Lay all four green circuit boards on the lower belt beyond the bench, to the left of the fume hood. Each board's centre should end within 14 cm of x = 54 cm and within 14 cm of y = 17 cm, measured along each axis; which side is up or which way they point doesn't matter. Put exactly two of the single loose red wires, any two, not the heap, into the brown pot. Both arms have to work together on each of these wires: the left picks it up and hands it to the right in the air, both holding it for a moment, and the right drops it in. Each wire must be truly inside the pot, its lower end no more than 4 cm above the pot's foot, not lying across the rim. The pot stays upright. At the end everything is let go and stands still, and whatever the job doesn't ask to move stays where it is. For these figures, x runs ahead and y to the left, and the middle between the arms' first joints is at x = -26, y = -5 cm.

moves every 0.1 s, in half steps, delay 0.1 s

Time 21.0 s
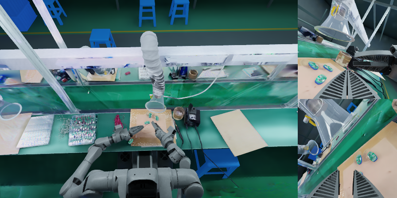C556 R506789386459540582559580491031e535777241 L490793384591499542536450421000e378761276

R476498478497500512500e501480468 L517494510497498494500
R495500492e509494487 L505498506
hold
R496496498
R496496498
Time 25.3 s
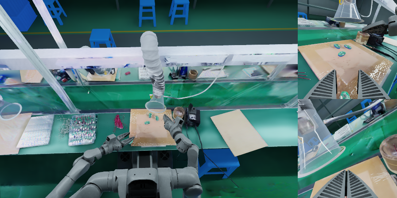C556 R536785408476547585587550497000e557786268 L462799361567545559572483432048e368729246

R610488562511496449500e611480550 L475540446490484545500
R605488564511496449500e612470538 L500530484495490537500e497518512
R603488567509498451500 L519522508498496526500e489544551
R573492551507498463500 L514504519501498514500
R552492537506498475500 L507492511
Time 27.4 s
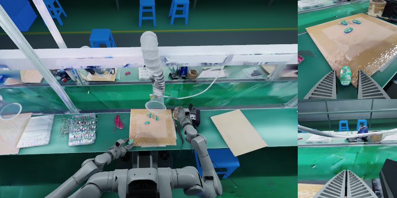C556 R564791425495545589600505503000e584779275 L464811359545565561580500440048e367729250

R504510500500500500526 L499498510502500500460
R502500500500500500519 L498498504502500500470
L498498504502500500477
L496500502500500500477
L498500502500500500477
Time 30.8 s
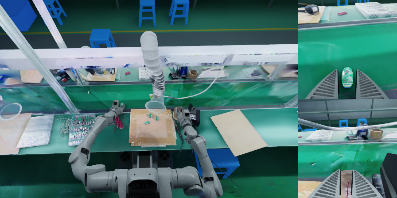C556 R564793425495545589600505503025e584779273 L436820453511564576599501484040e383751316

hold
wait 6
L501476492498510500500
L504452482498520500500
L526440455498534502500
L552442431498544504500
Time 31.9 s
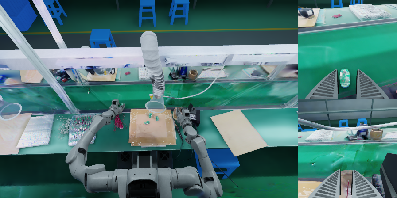C556 R564793425495545589600505503025e584779273 L440813448522564573596501470041e379745314

L565454418496546504506
L570464413496546504506
L574474411498546504506
L574476411498546504500
L578480410498544504500
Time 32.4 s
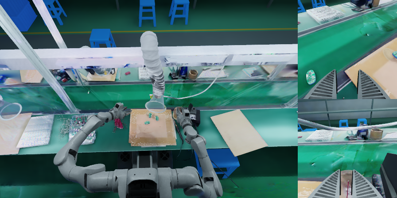C556 R564793425495545589600505503025e584779273 L458805427547566558577501437048e372734311

L578480412498542504500
L580486410498542502500e500492504
L580490412498540502500e505500510
L585508426498542502500
L589518445498546502500
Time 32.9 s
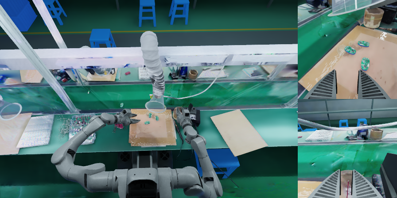C556 R564793425495545589600505503025e584779273 L481804402564569533544501410049e372731313

L571510483500536500500
L551506509500526500500
L525502512500514500500
L511492509
L500496504
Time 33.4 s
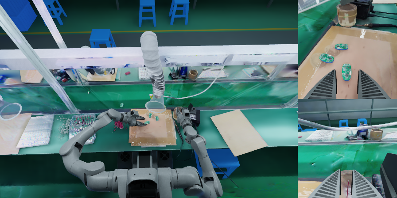C556 R564793425495545589600505503025e584779273 L492806400569570519525501403049e378733323

hold
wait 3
L515514505
L527526508
L529526507
L523522508
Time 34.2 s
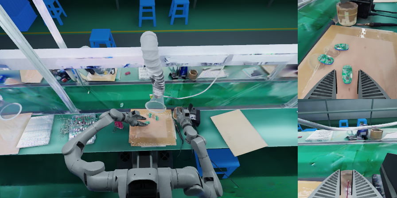C556 R564793425495545589600505503025e584779273 L496810401569570518525501403049e380735325

L513512505500500500460
L504502502500500500460
L500500502500500500470
L498500500500498500477
L500500500500500500477
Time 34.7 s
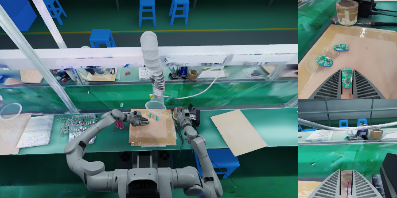C556 R564793425495545589600505503025e584779273 L497812402569570518525501403023e382736326

L500500498500500500477
hold
hold
hold
hold
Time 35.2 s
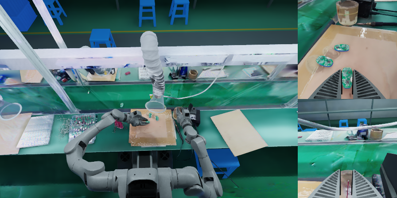C556 R564793425495545589600505503025e584779273 L497812402569570519525501403023e381736326

L484478502500494500490
L466456503500486500490
L444464541500482500490
L429482577498480502490
L423484604498478502490
L426482611500478500490
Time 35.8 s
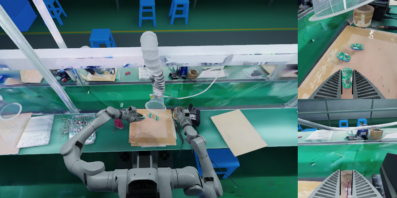C556 R564793425495545589600505503025e584779273 L485805412566570527538501407023e379733324

L425490616502478500490
L424494614502478500490
L424500610500474500490
L424504608500472500490e527508528
L420514606500470502490e529512525
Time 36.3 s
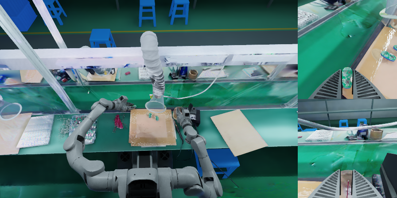C556 R564793425495545589600505503025e584779273 L465804440558570541557501418023e382730330

L423526596498468500490
L422534592500466500490
L424536588502466500490
L457548558500482500490
L489552533
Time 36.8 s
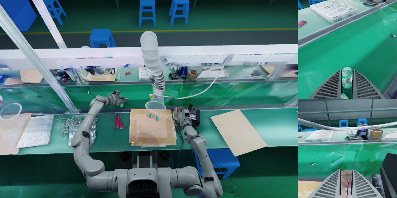C556 R564793425495545589600505503025e584779273 L445813463544571555578501437023e389733336

L503538516
L505522508
L502510502502500500520
L502504500500500500520
L500502500500500500518
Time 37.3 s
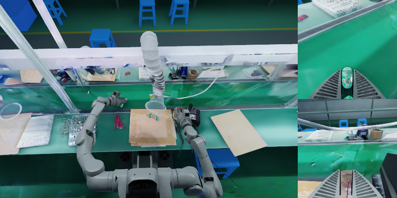C556 R564793425495545589600505503025e584779273 L444820466543571556578501438031e394735339

hold
hold
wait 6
L501472490500510500500
L500444480502520498500
L532436459504530498513
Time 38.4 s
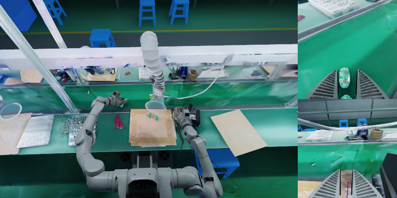C556 R564793425495545589600505503025e584779273 L446816463549570552573500432041e392733338

L568446435504538498513
L591460419504540496519
L593470417504540496513
L596482407502538496510
L594482407502538496505
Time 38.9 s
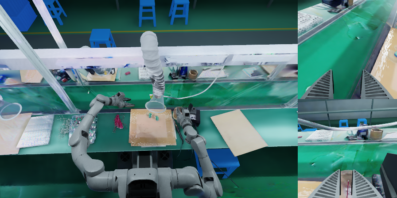C556 R564793425495545589600505503025e584779273 L465805446565567536549500413065e388730336

L593486401502538496500
L591486401502536496500
L590500411502536496500
L591512425504538496500e530518519
L578518458504532496500
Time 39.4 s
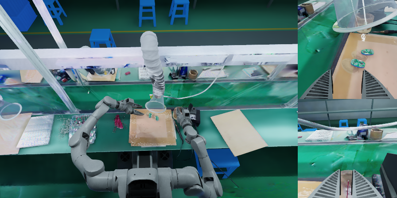C556 R564793425495545589600505503025e584779273 L491803421576564511514501401068e389732336

L563522484502524498500
L534512499500512498500
L514498503
hold
hold
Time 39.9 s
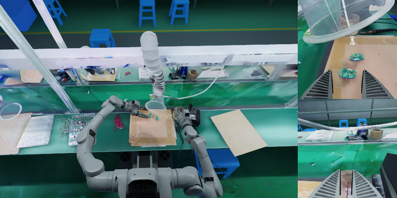C556 R564793425495545589600505503025e584779273 L499806419578562503503501400068e397734341

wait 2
L514514499
L528526499
L528530499
L522528498
L512518499500500500460
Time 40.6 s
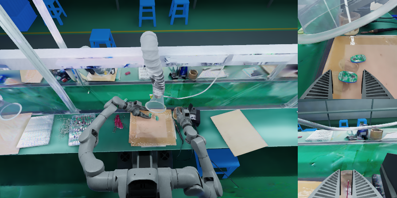C556 R564793425495545589600505503025e584779273 L503810419578562503503501400068e399735342

L504510498500500500460e502494504
L500506498500500502460e498492502
L496504500500500502461
L498504498500500502461
L498504498500500502461
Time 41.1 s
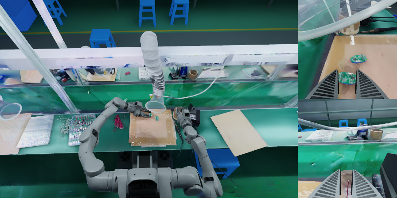C556 R564793425495545589600505503025e584779273 L504811419578562503503501400039e400735343

L498504500
L496504500
L496504500
L498504500
L498504500
L498504500
L498504500
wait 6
L486480503500492500490
L473458507500486500490
L438456524498480498490
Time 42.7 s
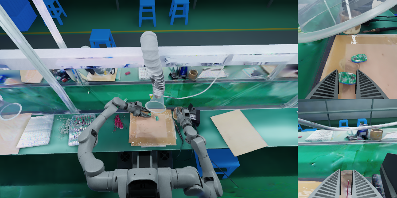C556 R564793425495545589600505503025e584779273 L502809420577563506507502400039e398734341

L410468543498476500490
L393480554500476500490
L393484554500476498490
L391492557500476498490
L389496557500476498490
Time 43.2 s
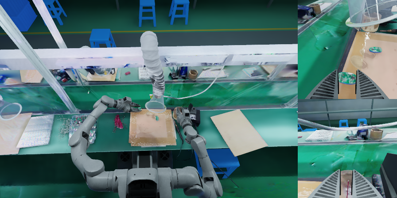C556 R564793425495545589600505503025e584779273 L478803432574564522527501404039e387731335

L391498559500474498490
L391502559500472498490
L393508556500470498490
L393512556500468498490
L393518554500468498490
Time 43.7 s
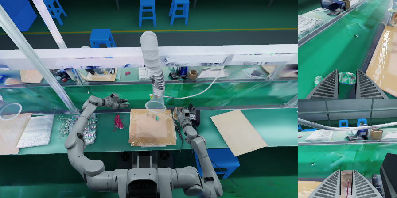C556 R564793425495545589600505503025e584779273 L450805447566564539550502413039e383729332

L393522554500470498490
L404530551500470498490
L417532552500472498490
L457540534500484498490
L490542523
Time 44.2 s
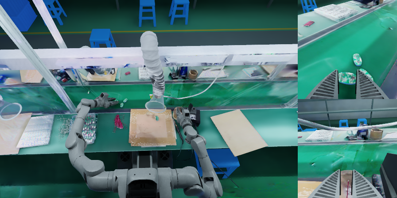C556 R564793425495545589600505503025e584779273 L424814459554565554571501429039e384730332

L507530511
L511516507
L509504505502502498525
L508500501502502498525
L506500499500502500524
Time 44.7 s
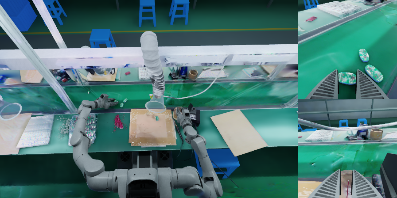C556 R564793425495545589600505503025e584779273 L423820462553564555571501430059e389732336

L506498499500502498505
L506494501
L508492503e497508494
L506494503e497508494
L508508495
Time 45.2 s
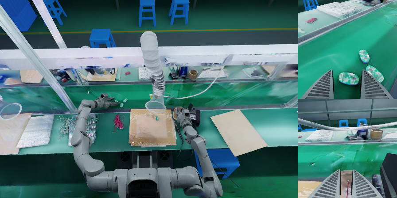C556 R564793425495545589600505503025e584779273 L424819462554564555571501429063e390732337

hold
L500496500
hold
hold
hold
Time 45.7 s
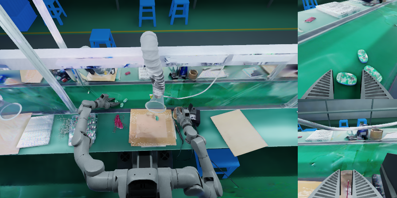C556 R564793425495545589600505503025e584779273 L424820462554564555571501429063e390733336

hold
hold
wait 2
L499474494502504498500
L499450486504508496500
L531446465505512493500
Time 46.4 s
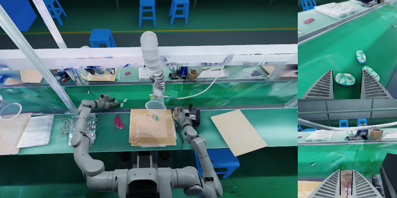C556 R564793425495545589600505503025e584779273 L424815460557562554568500427063e388733334

L567454445505518491500
L590476429503520492500
L598484428503518492500
L604492428503518490505
L604492428505518489505
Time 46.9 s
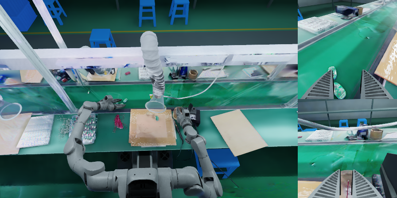C556 R564793425495545589600505503025e584779273 L445807447569555547557499418064e380736325

L606490430505518489505
L608488430505520489500
L608488434505518491500
L608486434505516491500e506536479
L610488431503516492500e510538481
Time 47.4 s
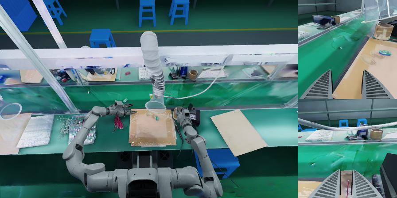C556 R564793425495545589600505503025e584779273 L471803430580547538543500410068e379742319

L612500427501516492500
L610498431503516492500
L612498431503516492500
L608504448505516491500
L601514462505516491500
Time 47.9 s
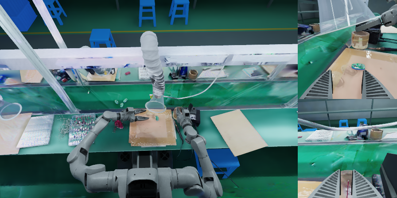C556 R564793425495545589600505503025e584779273 L499802413587541527530500405068e383750317

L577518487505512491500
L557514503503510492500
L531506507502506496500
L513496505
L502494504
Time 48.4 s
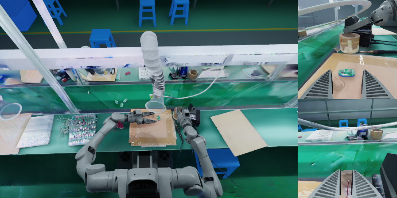C556 R564793425495545589600505503025e584779273 L513806410591536521522500402069e391755322

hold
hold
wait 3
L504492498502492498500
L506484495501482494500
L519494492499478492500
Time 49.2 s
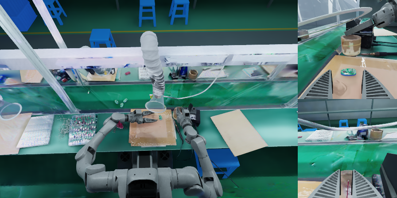C556 R564793425495545589600505503025e584779273 L514803412590533527528502404069e391757320

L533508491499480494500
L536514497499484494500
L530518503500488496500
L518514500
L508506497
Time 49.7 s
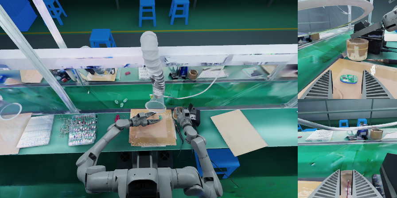C556 R564793425495545589600505503025e584779273 L521805412587530538540501408069e393763315

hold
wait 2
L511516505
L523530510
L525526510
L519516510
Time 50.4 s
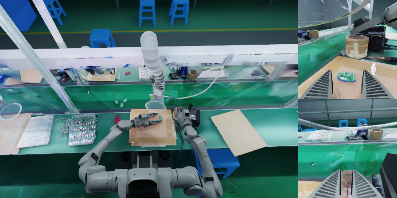C556 R564793425495545589600505503025e584779273 L524811413587530538540501408069e395764315

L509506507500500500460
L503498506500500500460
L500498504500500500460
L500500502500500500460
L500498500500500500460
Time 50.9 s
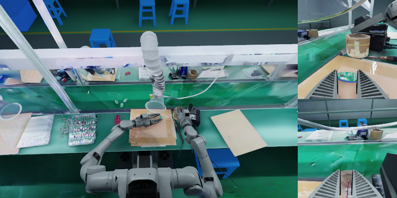C556 R564793425495545589600505503025e584779273 L526812414587530539540501408043e397765316

L500498500500500500460
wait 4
L477484494500496502490
L453470486498492504490
L427468517494488505490
L416470548495486507490
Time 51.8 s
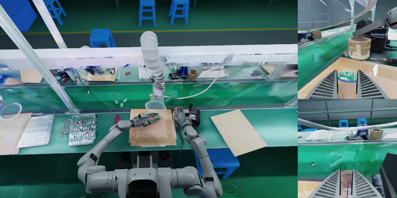C556 R564793425495545589600505503025e584779273 L518806414585532542544500410043e392762315

L409472579495486509490
L408474593497486506490
L403484600497486506490
L401492596497486506490
L397500596497484506490
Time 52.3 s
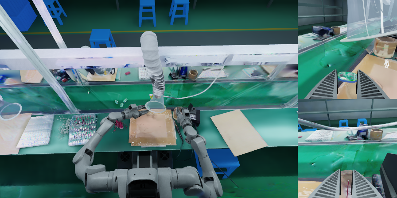C556 R564793425495545589600505503025e584779273 L494802436577539551555500416043e388755319

L396508592495482507490
L394518588495482507490
L396524586497484508490
L401532580497484508490
L409538575497484506490e525488536
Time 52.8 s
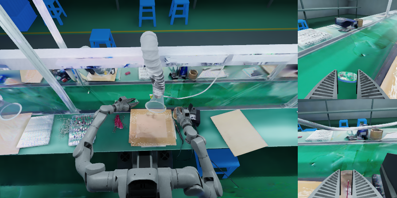C556 R564793425495545589600505503025e584779273 L467808457566547559567501426043e390749326

L445548551498490502490e533500531
L483552532
L501542512
L505524506
L504512502502502500521
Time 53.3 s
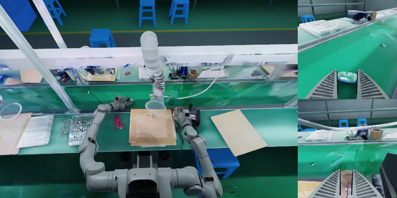C556 R564793425495545589600505503025e584779273 L460819465562548562570501429043e395748332

L504504500500502500521
L502500500500500500520
hold
hold
L498504498
